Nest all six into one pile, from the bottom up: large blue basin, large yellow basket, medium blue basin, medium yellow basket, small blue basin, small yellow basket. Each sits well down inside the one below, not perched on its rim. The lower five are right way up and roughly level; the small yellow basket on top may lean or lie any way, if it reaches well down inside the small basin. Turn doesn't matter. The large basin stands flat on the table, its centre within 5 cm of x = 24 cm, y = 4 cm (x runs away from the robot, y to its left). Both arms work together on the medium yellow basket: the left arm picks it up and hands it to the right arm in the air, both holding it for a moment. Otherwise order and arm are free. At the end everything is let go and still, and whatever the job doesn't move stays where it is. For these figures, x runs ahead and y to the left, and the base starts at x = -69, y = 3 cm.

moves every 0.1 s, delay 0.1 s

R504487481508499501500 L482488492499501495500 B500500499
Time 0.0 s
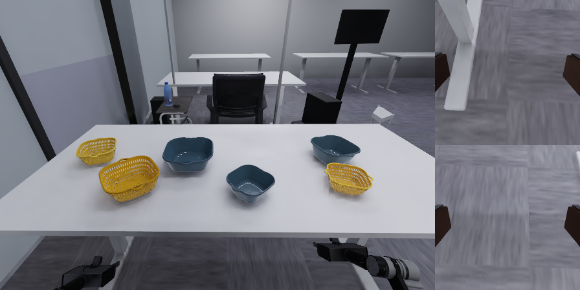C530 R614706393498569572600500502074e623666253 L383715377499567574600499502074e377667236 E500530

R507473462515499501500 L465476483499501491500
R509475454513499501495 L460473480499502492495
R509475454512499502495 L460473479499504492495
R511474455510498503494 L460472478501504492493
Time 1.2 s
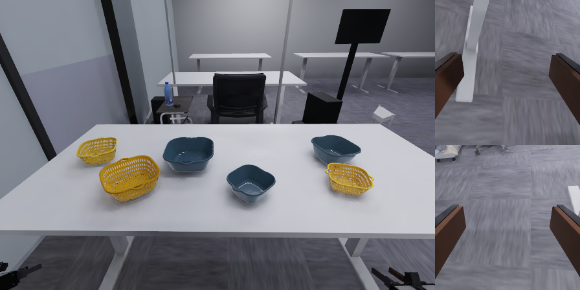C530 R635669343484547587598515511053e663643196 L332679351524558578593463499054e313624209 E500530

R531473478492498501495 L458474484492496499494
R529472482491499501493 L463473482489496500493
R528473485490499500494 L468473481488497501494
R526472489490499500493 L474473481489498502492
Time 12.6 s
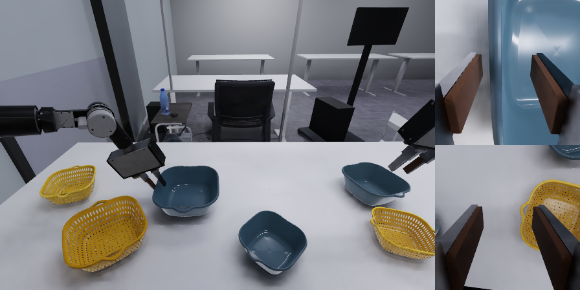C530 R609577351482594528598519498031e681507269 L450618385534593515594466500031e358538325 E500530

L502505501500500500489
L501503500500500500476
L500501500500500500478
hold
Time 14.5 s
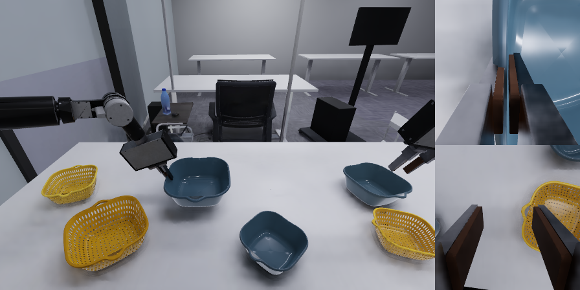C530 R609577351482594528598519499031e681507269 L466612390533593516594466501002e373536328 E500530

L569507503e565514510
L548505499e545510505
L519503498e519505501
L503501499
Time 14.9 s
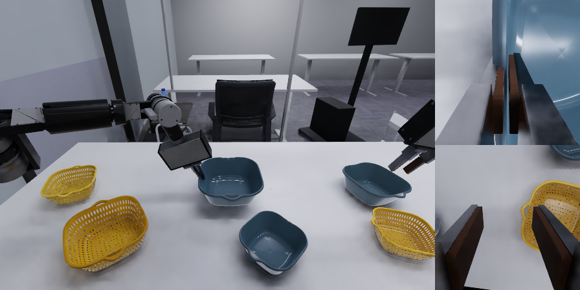C530 R610577350482594528598519498031e681507269 L487614391533593515594466500002e393540332 E500530

hold
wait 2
L500504501
L500508502
L500509501
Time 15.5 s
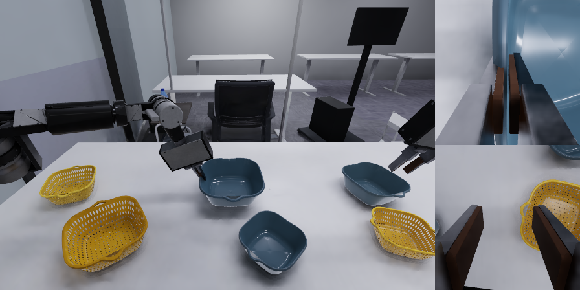C530 R609577351482594528598519498031e681507269 L487616391534593515594466500002e393541332 E500530

L500508500
L500507500
L500506500
L501503500500500500514
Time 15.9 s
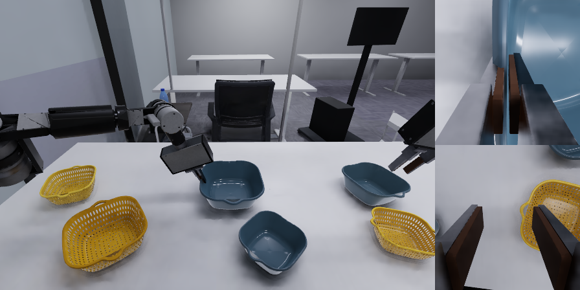C530 R609577351482594528598519498031e681507269 L487618391534593515594466500002e393542332 E500530

L502500500500500500508
L502499500500500500505
L502499500
L500494499
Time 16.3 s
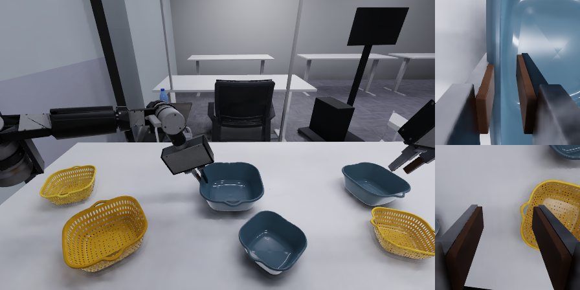C530 R609577351482594528598519498031e681507269 L488619391533593515594466500014e393542332 E500530

L497489499
L492478500
L489469501
L480463495500500500516
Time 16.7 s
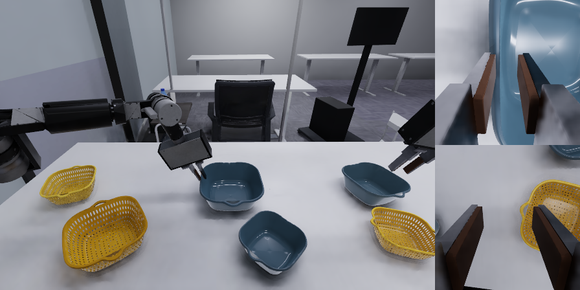C530 R609577351482594528598519498031e681507270 L485610391533593515594466500014e390538331 E500530

L471460489500500500516
L482476494500500499505
L496494499
L500500500
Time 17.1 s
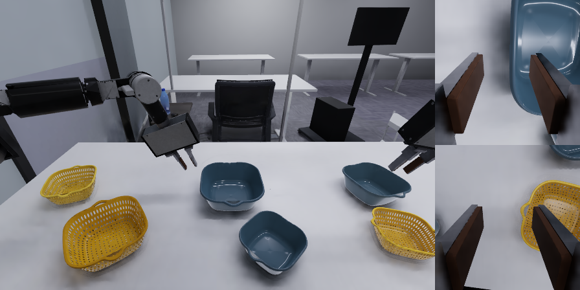C530 R609577351482594528598519499031e681507270 L477600388534593515594466501030e383532329 E500530

hold
hold
L490502498499501501500e494501500
L462506492495503503500e474504498
L428510483491505504500e450509495
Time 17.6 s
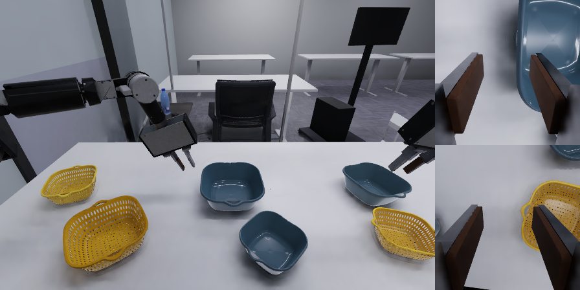C530 R610577350482594528598519498031e681507269 L470601386532594510595468499030e376534328 E500530

L405512472487507504500e432514489
L392512460484509503500e424518482
L390511449484511502500e421521473
L399509443485512499500e426523468
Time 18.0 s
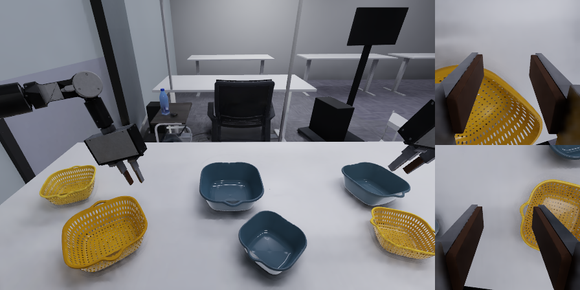C530 R609577351482594528598519498031e681507270 L424606369526595484596473491030e348540321 E500530

L415507444486511497500e437522466
L434504453489509497500e453518469
L461502470494505498500e472511480
L486501489e489505492
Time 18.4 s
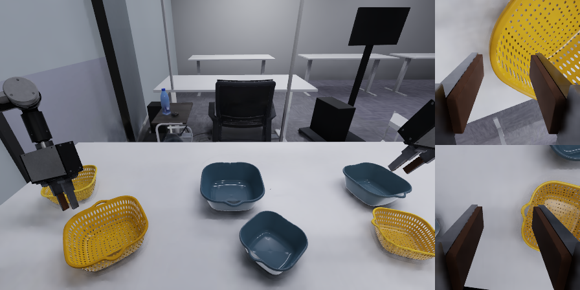C530 R609577351482594528598519499031e681507270 L395608349525590466593468483030e327547310 E500530

L498500499
hold
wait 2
L503505501
L505511502
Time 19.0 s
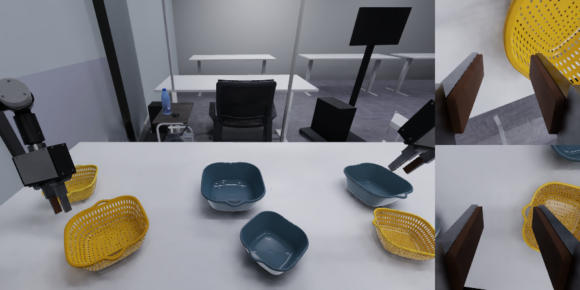C530 R609577351482594528598519498031e681507269 L395608349526590466593467483030e325549309 E500530

L505513502
L505512502
L505511500
L504511498
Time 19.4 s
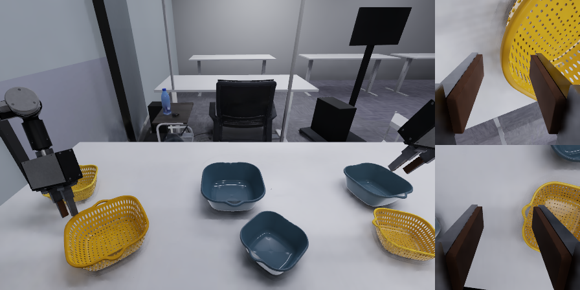C530 R609577351482594528598519498031e681507269 L398613350526590466593467483030e326551310 E500530

L503511497
L502511496
L502508497500500500490
L501504498500500500490
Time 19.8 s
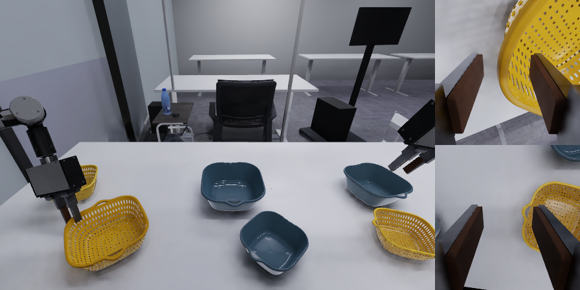C530 R609577351482594528598519498031e681507269 L399618348526590466593467483027e326552311 E500530

L500502499500500500476
L500501500500500500478
hold
hold
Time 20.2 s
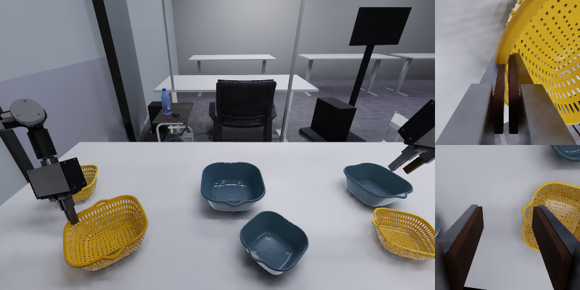C530 R609577351482594528598519498031e681507269 L399619348526590466593467483002e326553310 E500530

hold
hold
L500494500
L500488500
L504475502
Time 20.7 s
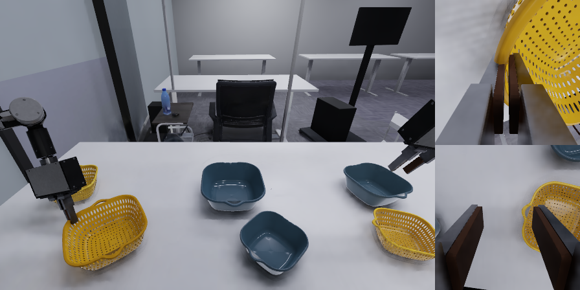C530 R609577351482594528598519498031e681507269 L399617348525590465593467483002e326552311 E500530

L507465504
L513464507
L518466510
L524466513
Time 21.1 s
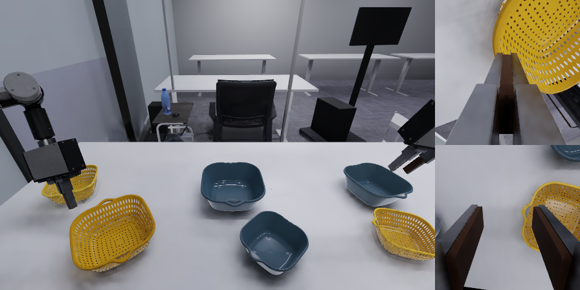C530 R609577351482594528598519498031e681507269 L403603350526590465593467483000e331545313 E500530

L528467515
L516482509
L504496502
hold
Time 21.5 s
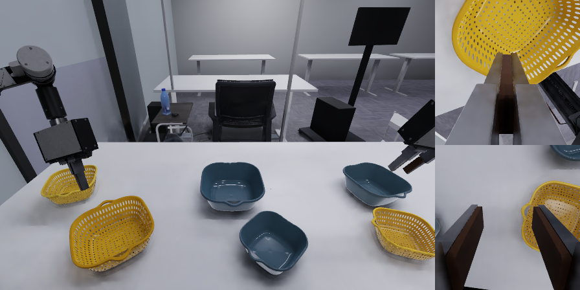C530 R609577351482594528598519498031e681507269 L411593354526590466593467483000e340539317 E500530

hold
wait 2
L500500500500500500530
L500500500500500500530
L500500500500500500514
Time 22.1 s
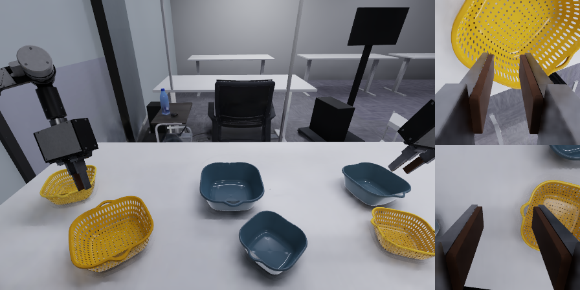C530 R609577351482594528598519498031e681507269 L411593354526590466593467483023e340539317 E500530

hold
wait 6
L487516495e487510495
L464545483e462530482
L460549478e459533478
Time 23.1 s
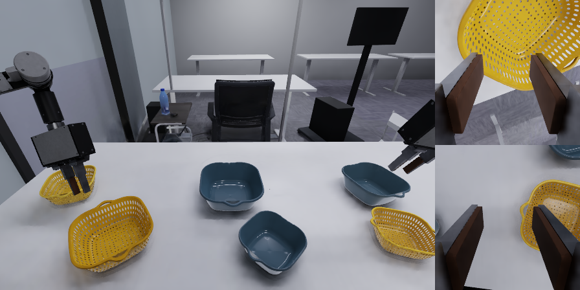C530 R609577351482594528598519498031e681507270 L404602351525591466593467482030e335542314 E500530

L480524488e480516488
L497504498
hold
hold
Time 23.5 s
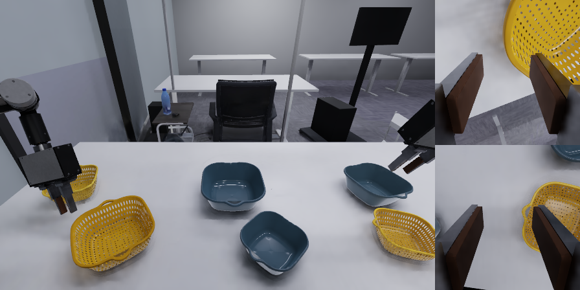C530 R609577351482594528598519498031e681507269 L399608348526590466593467483030e327549311 E500530

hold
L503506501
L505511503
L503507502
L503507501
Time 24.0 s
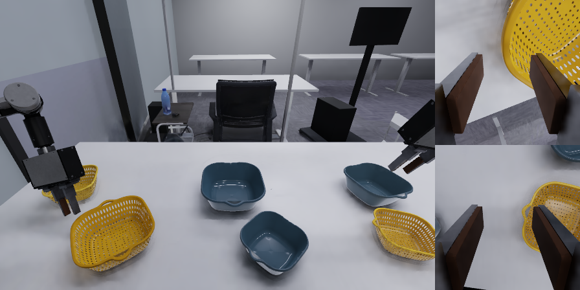C530 R609577351482594528598519498031e681507269 L400610349526590466593467483030e328550311 E500530

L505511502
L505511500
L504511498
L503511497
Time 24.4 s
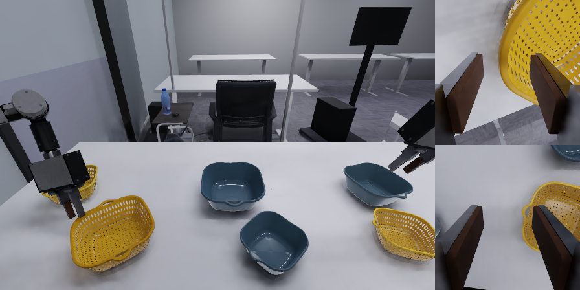C530 R609577351482594528598519498031e681507269 L402615349526590466593467483030e328551312 E500530

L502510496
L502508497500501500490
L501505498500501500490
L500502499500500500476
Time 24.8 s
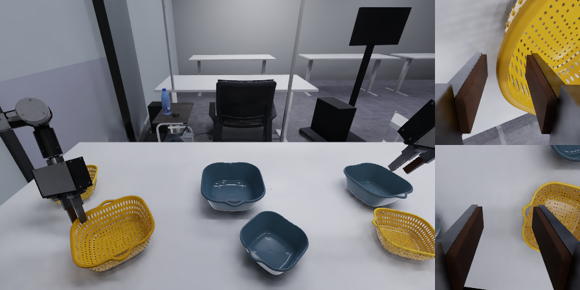C530 R609577351482594528598519498031e681507269 L403618348525590466593467482023e328553312 E500530

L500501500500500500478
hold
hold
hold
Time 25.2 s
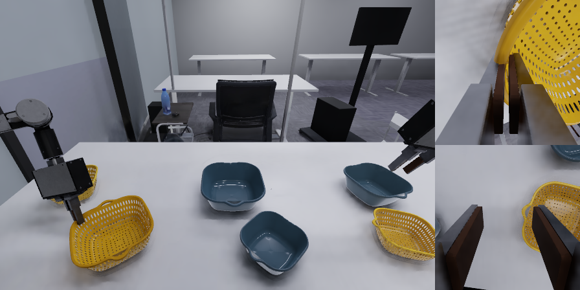C530 R609577351482594528598519498031e681507269 L403619348525590466593467482002e328553312 E500530

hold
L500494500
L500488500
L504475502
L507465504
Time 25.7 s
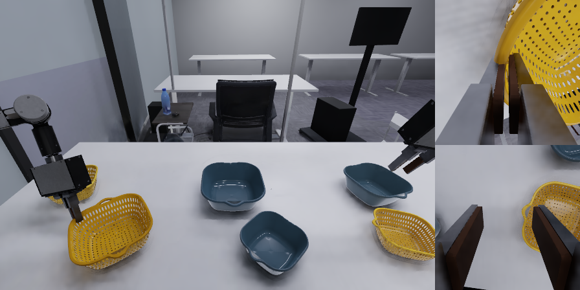C530 R609577351482594528598519498031e681507269 L404613348525590465593467482002e330550313 E500530

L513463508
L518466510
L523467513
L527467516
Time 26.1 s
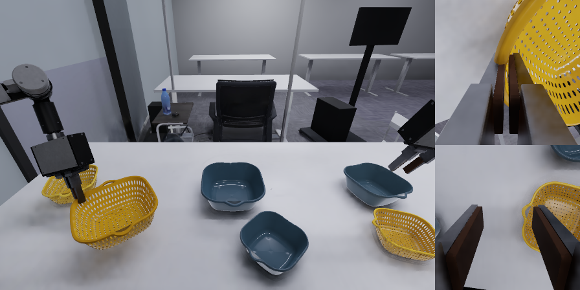C530 R609577351482594528598519498031e681507269 L411598352525590465593467482002e337543316 E500530

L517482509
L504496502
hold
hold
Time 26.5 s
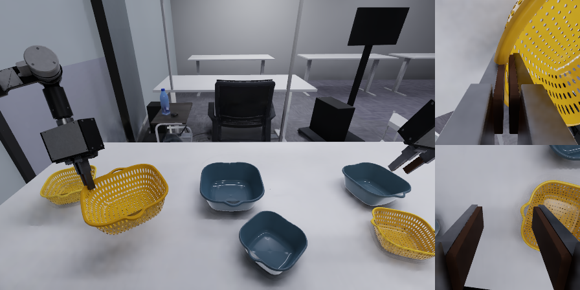C530 R609577351482594528598519498031e681507269 L415593355525590465593467482002e343539319 E500530

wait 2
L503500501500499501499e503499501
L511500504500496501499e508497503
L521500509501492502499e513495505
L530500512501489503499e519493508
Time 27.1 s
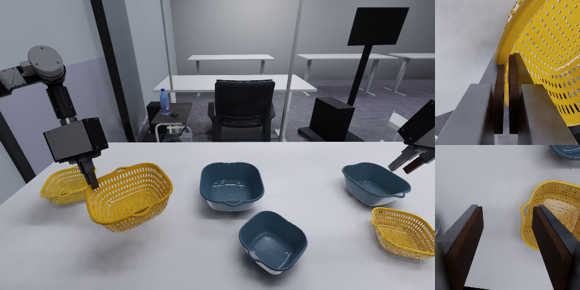C530 R609577351482594528598519498031e681507270 L420593356526591468594469488002e346538320 E500530

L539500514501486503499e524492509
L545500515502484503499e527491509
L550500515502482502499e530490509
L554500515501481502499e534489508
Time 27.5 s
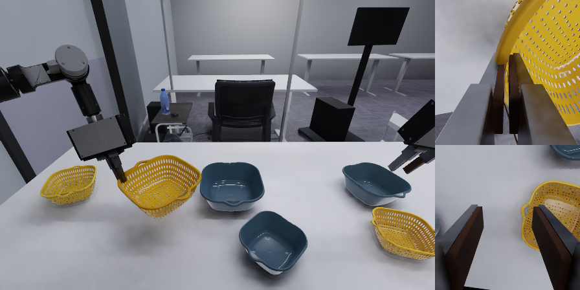C530 R609577351482594528598519498031e681507269 L440593363530593477595472512002e358534324 E500530

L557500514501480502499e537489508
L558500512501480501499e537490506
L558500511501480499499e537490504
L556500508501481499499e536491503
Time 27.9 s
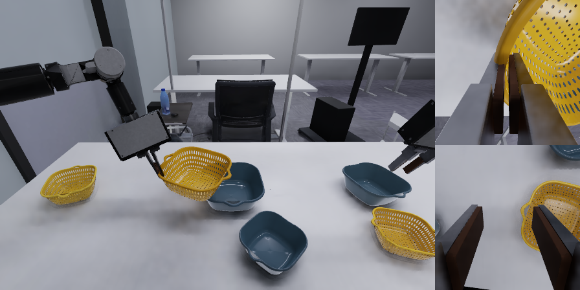C530 R609577351482594528598519498031e681507269 L463593368534593487588473538002e372530326 E500530

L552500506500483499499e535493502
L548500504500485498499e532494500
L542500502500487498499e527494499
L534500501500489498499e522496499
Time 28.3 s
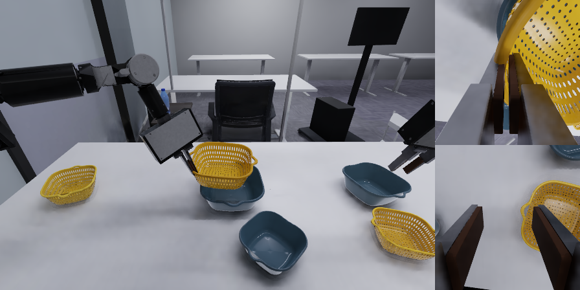C530 R609577351482594528598519498031e681507269 L485593371539592497575471560002e386527327 E500530

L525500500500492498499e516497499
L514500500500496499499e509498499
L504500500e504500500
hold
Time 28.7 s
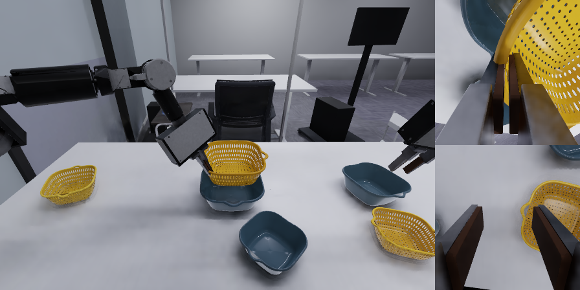C530 R609577351482594528598519498031e681507269 L494593371541591501568469567002e392526326 E500530

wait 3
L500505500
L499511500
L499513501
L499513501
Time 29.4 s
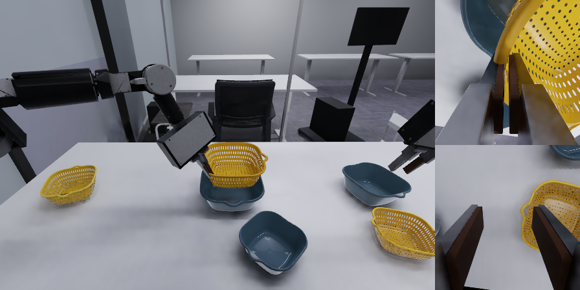C530 R609577351482594528598519498031e681507269 L494596371541591501568469567002e392527327 E500530

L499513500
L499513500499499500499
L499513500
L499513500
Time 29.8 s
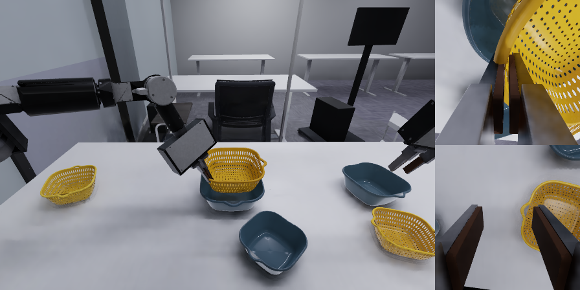C530 R609577351482594528598519498031e681507269 L494602371541591501567469568002e391529328 E500530

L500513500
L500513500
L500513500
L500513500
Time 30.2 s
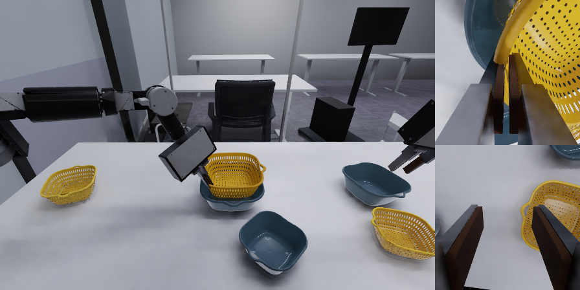C530 R609577351482594528598519498031e681507269 L494607372541591501567469568002e391532329 E500530

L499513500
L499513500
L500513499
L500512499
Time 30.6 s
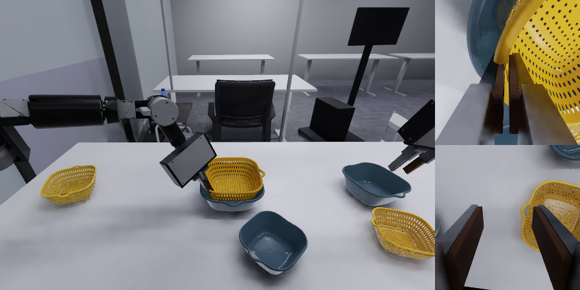C530 R609577351482594528598519498031e681507269 L494613371541591501567469568002e391534330 E500530

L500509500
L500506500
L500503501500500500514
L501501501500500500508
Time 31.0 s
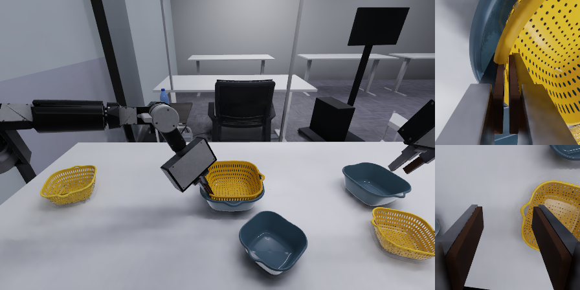C530 R609577351482594528598519498031e681507269 L494615372541591501567469568009e391535330 E500530

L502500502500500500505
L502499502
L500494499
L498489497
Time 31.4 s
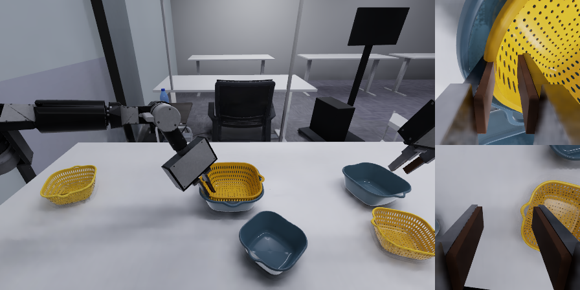C530 R609577351482594528598519498031e681507269 L494615372541591501567469568014e391535330 E500530

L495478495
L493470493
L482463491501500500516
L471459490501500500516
